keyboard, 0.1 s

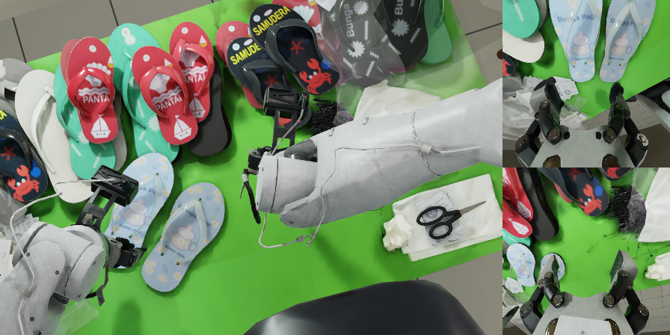R 52 1062 184, -3 94 35, 99 7 -10, 101. L -231 1069 41, 8 99 15, 91 -2 -41, 88. Camera 1181, 0 99 15, 100 0 0

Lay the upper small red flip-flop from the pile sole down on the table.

R> a24 r1 w8 i2 q4 L> a22 r7 q1
